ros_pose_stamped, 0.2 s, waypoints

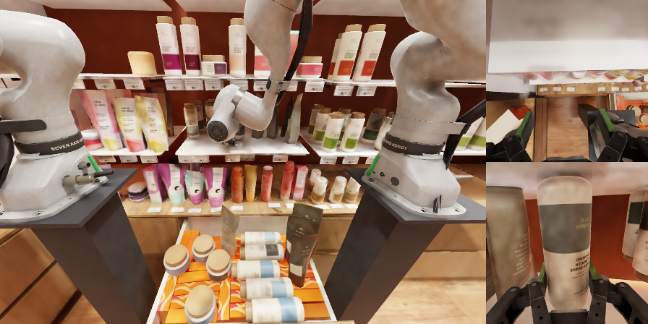R 412 -8 664, 98 -20 -8, 20 98 0, 57. L 137 683 956, 49 -1 -87, 1 -100 2, 91. Camera -427 -3 851, 89 -3 -46, -2 -100 1
right_pose: {position: {x: 0.4118, y: -0.0080, z: 0.6644}, orientation: {x: 0.076, y: 0.731, z: -0.069, w: 0.675}}
right_gripper: {position: 0.0572}
left_pose: {position: {x: 0.1365, y: 0.6830, z: 0.9565}, orientation: {x: 0.968, y: 0.009, z: 0.252, w: 0.008}}
left_gripper: {position: 0.0907}

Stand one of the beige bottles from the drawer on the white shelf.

right_pose: {position: {x: 0.4108, y: -0.0090, z: 0.6627}, orientation: {x: 0.078, y: 0.732, z: -0.069, w: 0.673}}
right_gripper: {position: 0.0169}
left_gripper: {position: 0.0908}
